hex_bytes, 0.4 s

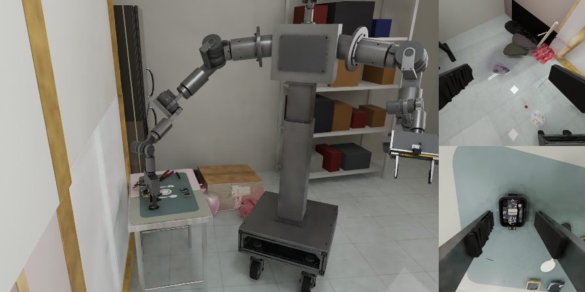R -354 891 1563, 0 100 -1, -42 1 91, 51. L 668 492 1036, -30 69 -65, -90 1 43, 96. Base. Camera 930, 0 34 94, 100 0 0

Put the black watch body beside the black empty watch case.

8057FC831800800800765800800800800800800006800800800
